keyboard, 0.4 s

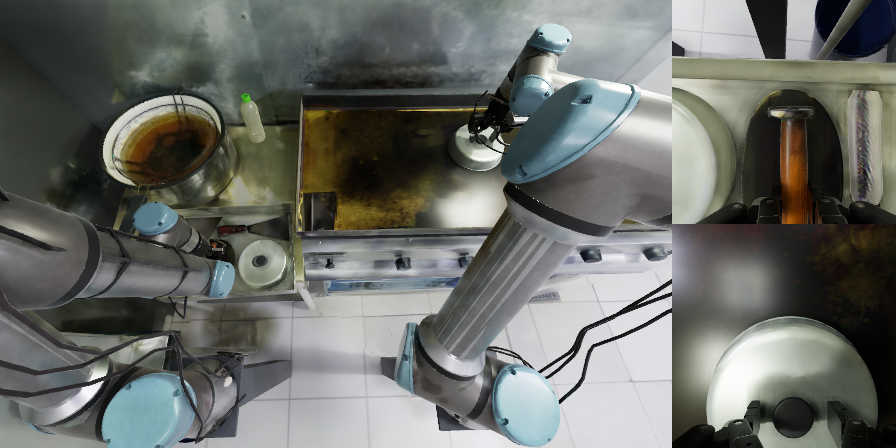R 454 699 600, 0 100 0, -100 0 -2, 58. L -384 853 252, 0 100 -1, -99 0 -12, 22. Camera 922, 0 91 40, 100 0 0

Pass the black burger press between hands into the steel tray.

R> f1 x40 L> s1 z15
